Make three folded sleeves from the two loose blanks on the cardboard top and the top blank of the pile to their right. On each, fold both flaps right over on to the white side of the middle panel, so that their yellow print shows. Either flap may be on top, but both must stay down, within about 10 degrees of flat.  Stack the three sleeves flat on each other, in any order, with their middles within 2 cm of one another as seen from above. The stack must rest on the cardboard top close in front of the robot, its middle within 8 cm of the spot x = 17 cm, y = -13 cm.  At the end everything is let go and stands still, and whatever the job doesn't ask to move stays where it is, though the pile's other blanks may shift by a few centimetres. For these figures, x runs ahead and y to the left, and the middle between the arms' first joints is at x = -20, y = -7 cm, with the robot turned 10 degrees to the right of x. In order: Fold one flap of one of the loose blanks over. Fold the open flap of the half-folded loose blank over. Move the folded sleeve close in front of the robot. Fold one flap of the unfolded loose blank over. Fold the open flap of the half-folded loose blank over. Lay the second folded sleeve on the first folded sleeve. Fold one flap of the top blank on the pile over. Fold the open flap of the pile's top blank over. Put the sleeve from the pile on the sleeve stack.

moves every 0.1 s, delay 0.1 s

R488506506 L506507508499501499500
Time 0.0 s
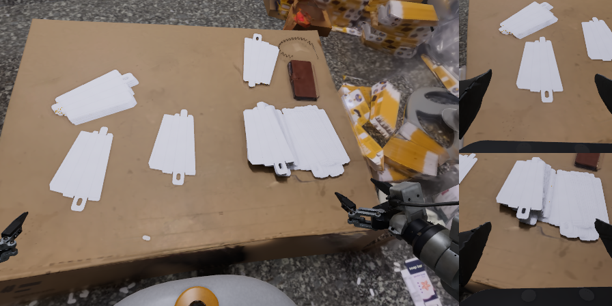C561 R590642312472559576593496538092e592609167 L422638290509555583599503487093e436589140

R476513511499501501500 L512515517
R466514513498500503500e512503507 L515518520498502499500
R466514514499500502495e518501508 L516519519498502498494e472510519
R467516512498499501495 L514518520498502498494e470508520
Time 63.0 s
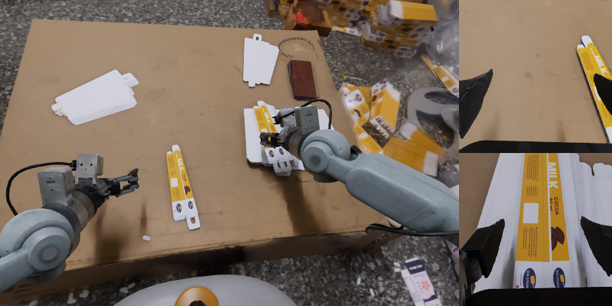C561 R560686369489578562596492526070e634598264 L458677327516568571598481497092e386594213

L502497502
L502497502
L502497502
L502498501
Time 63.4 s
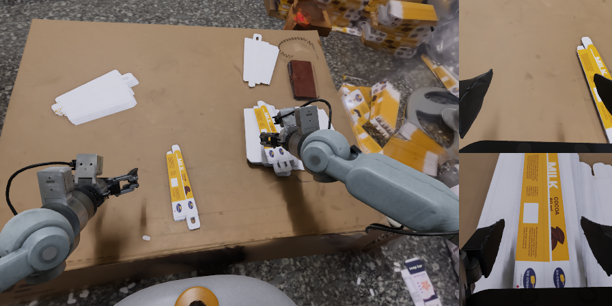C561 R561686369489578562596492526070e634598265 L458676328516568572598481497092e386594213

L502499501
hold
hold
hold
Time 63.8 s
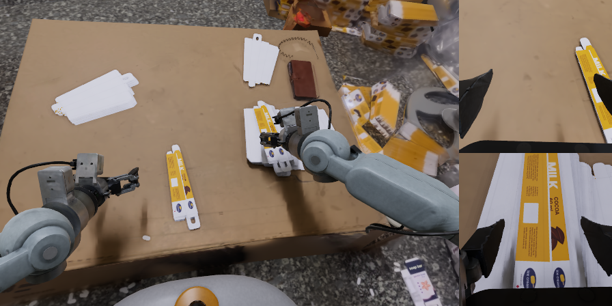C561 R561686369489578562596492526070e633598265 L459676328516568572598480497092e386594213

hold
R501511502500501501500
R502521503499501502500
R502520501
R503514500
R501511500
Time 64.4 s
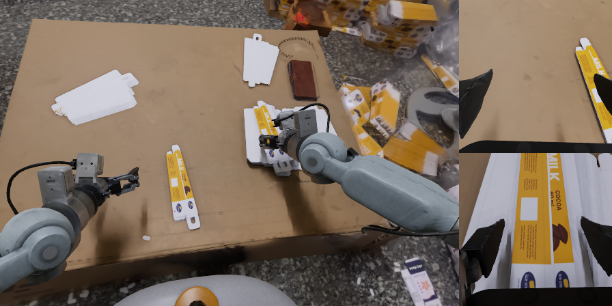C561 R561691370489578562597494525070e632600265 L459676328516568572598480497092e386594213

R501510499
R500508499
R500504500500500500474
R500503499500500500474
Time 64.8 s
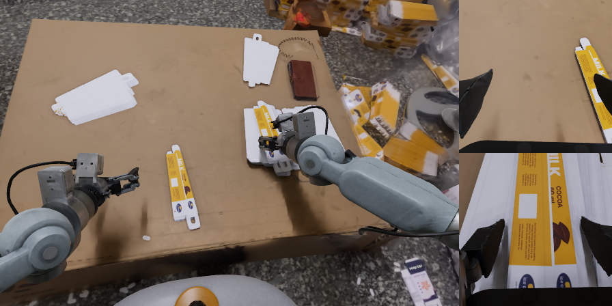C561 R561693370489578562597494525065e631601265 L459676328516568572598480497092e386594213

R500502499500500500480
R500502499500500500490
R500502499500500500490
R500502499500500500490e501497503
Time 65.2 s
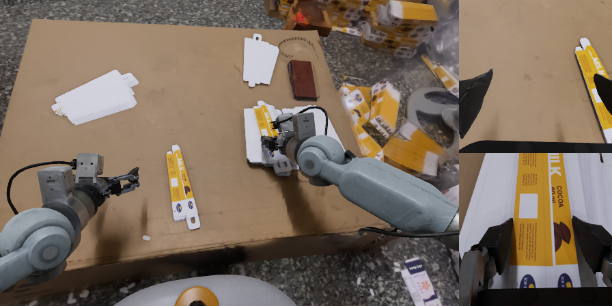C561 R561694370489577562597494525055e632601265 L459676328516568572598480497092e386594213

R500498499e502495503
R500494499
R500485500
R499478501
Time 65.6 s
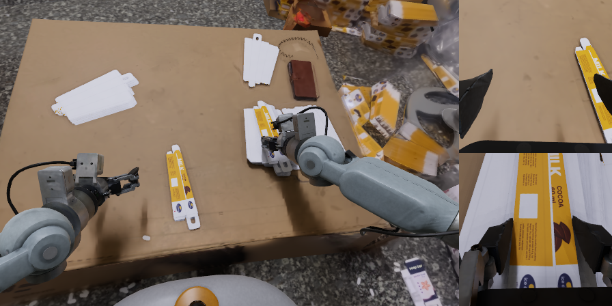C561 R561692369489578561597494525055e632599265 L459676328516568572598480497092e386594213

R499482503
R499491503
R500498501
R500498501
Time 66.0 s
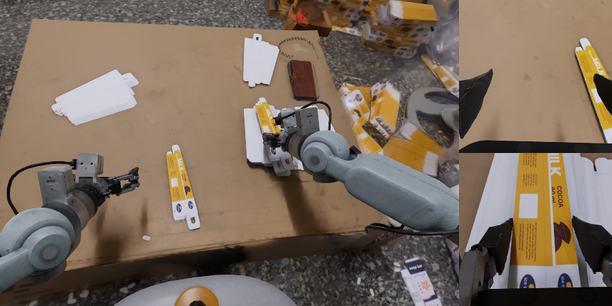C561 R561688370489578562597494525055e633598265 L459676328516568572598480497092e386594213

R500498501
R500498501
R500498501
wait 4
R488499492
R475499483
R464500476499499502490
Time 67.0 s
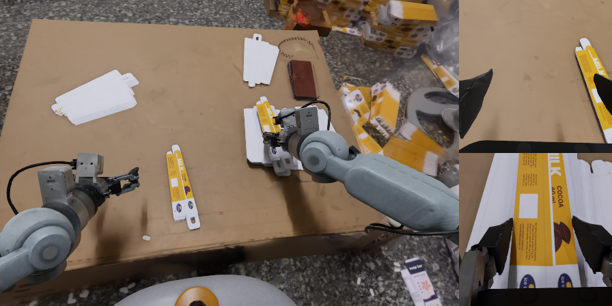C561 R558687368490577563597493524055e633599265 L459676328516568572598480497092e386594213

R475501483
R478501485
R474501482
R464501476500499502490
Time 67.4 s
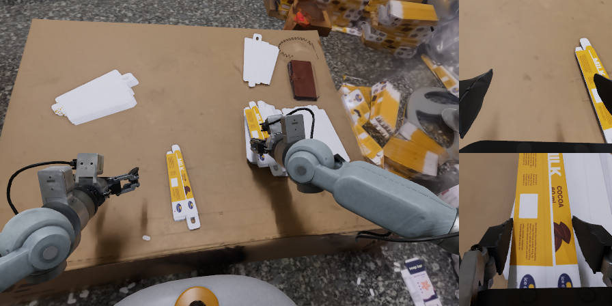C561 R548687361489577562597494524055e630602265 L459676328516568572598480497092e386594213

R476501484
R478502485
R474502483
R464504476499498502490
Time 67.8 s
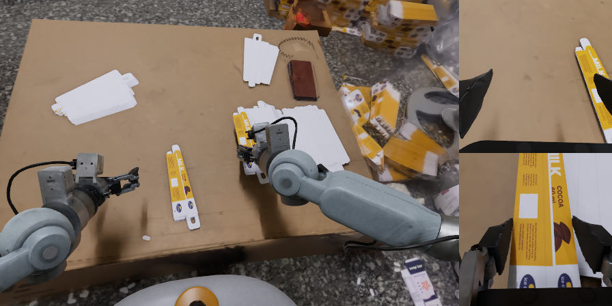C561 R539687355488577563597495524055e626607265 L459676328516568572598480497092e386594213

R477503484
R479503486
R474503483
R464505475
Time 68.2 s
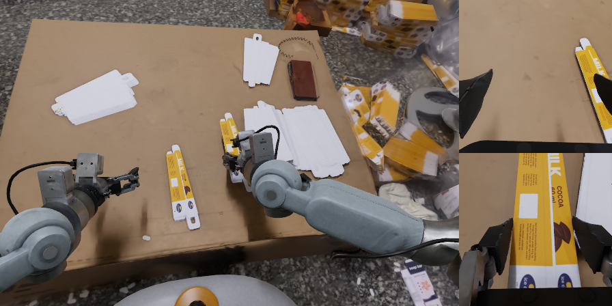C561 R529688348487577562597496525055e622611265 L459676328516568572598480497092e386594213

R478504484
R479504485
R475504483500500501490
R466507476
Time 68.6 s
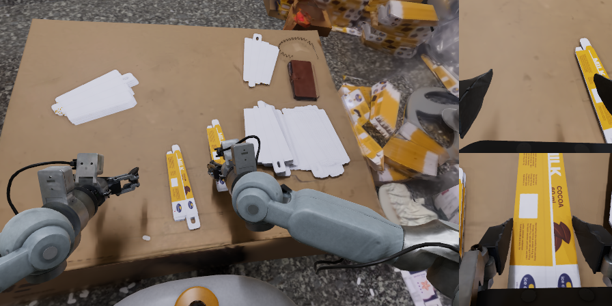C561 R519689342486577562597497525055e615617265 L459676328516568572598480497092e386594213

R479505485
R480506486e485514492
R477507483500501501490e480517489
R467509476
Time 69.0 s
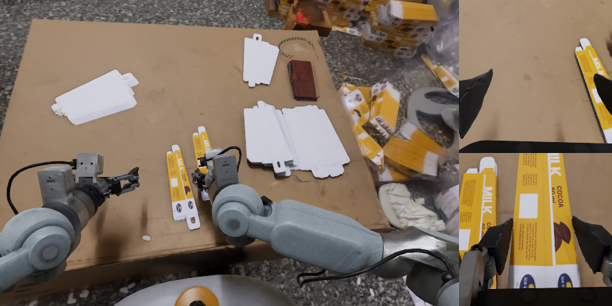C561 R510691335485577562597498526055e609622263 L459676328516568572598480497092e386594213

R480506486
R481509486
R479514484
R470517477499499501490
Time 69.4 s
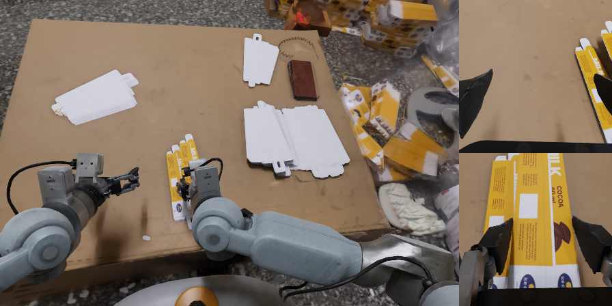C561 R500694329485577562597499525055e601627260 L459676328516568572598480497092e386594213

R482512486e485511487
R495510495e493507488
R501510499
R501508500
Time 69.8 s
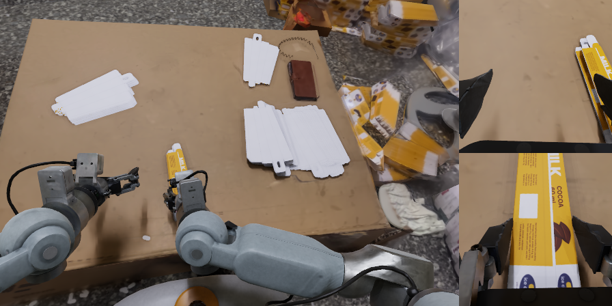C561 R496698325484577562597500526055e597630258 L459676328516568572598480497092e386594213

R499506500
R499504500500500500518
R499502499500500500518
R499501499500500500514
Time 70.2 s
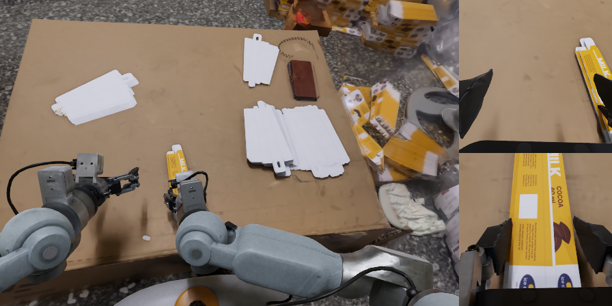C561 R496699326484577562597499526067e596631257 L459676328516568572598480497092e386594213

R499501499500500500505
R499501499
R499501499
R499501499
R500494499
R500487499
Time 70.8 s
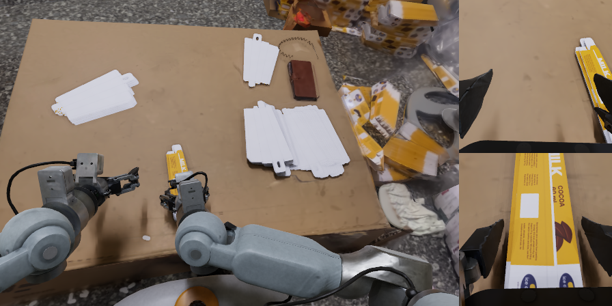C561 R496699326484577562597499525072e596631257 L459676328516568572598480497092e386594213

R499474500
R500464502
R504453501501500501521e505500494
R508448497501500501521e508500491
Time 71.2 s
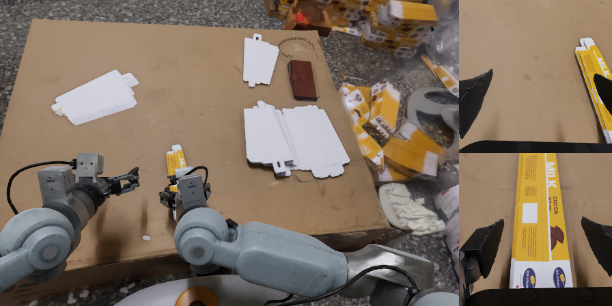C561 R497686325485577562597498526076e598630257 L459676328516568572598480497092e386594213

R513453492500500501516
R515456492500499502505
R510474496
R503489500
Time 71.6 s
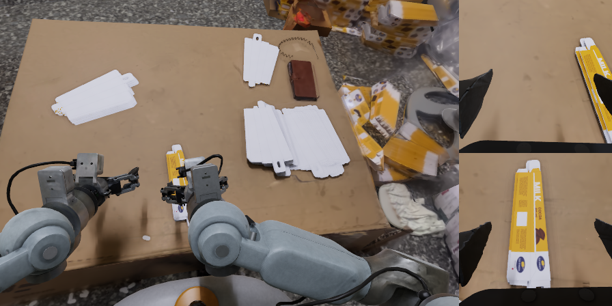C561 R502671322484577561597500526092e601629255 L459676328516568572598480497092e386594213

hold
hold
hold
hold
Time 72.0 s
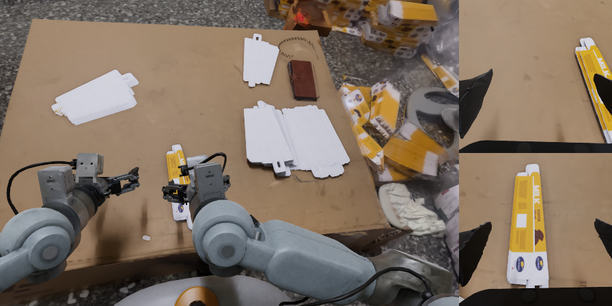C561 R502671322483577561597500526092e602629255 L459676328516568572598480497092e386594213

hold
hold
hold
hold
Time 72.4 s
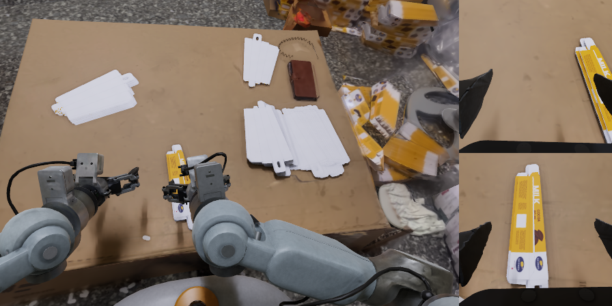C561 R502671322483577561597500526092e602629255 L459676328516568572598480497092e386594213

hold
hold
hold
hold
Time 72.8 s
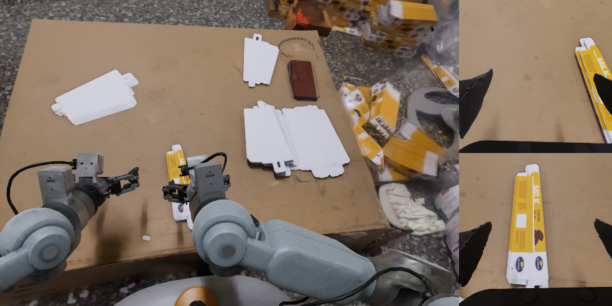C561 R502671322483577561597500526092e602629255 L459676328516568572598480497092e386594213

done
